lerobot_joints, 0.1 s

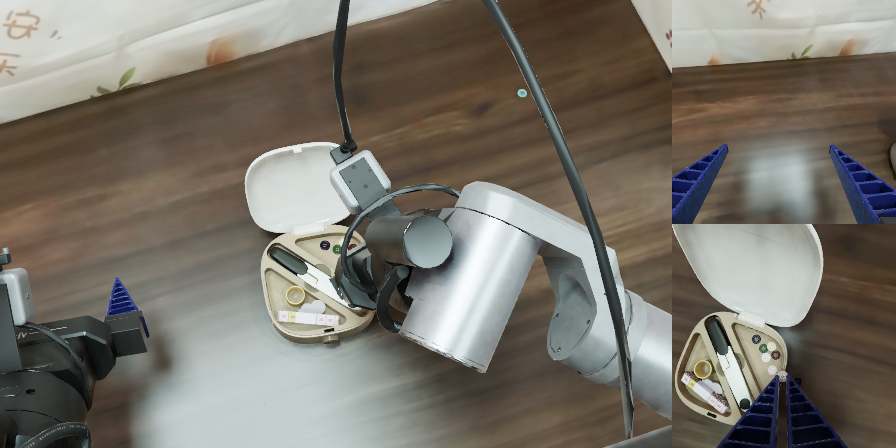R joints -30 -23 36 -108 -16 86 -55, 401 -84 67, 46 12 -88, 25 -97 0, 10. L joints 4 8 0 -120 14 53 95, 439 218 115, 81 -13 -57, -14 -99 2, 103. Camera 153 38 881, 34 -11 -94, -31 -95 0
{"right_j1.pos": -29.9, "right_j2.pos": -22.8, "right_j3.pos": 36.2, "right_j4.pos": -107.8, "right_j5.pos": -16.0, "right_j6.pos": 86.2, "right_j7.pos": -54.9, "right_grip.pos": 9, "left_j1.pos": 3.7, "left_j2.pos": 8.5, "left_j3.pos": 0.3, "left_j4.pos": -119.7, "left_j5.pos": 14.1, "left_j6.pos": 52.9, "left_j7.pos": 95.2, "left_grip.pos": 100}

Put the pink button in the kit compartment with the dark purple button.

{"right_j1.pos": -33.8, "right_j2.pos": -20.4, "right_j3.pos": 36.8, "right_j4.pos": -103.5, "right_j5.pos": -16.9, "right_j6.pos": 85.8, "right_j7.pos": -56.3, "right_grip.pos": 3, "left_j1.pos": 3.7, "left_j2.pos": 8.5, "left_j3.pos": 0.3, "left_j4.pos": -119.7, "left_j5.pos": 14.1, "left_j6.pos": 52.9, "left_j7.pos": 95.2, "left_grip.pos": 100}
